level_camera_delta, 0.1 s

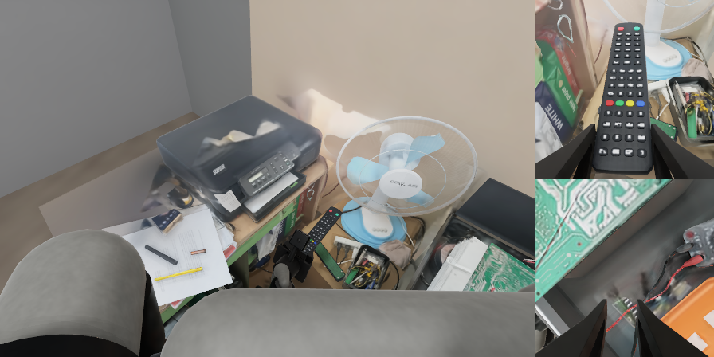R 625 622 67, -4 87 50, 100 -1 9, 24. L 124 713 383, 56 39 73, 80 0 -61, 43. Base. Camera 769, 1 73 68, 100 -2 0

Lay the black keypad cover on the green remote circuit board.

R500500500500500500501 L505532500499500501494 B500500500
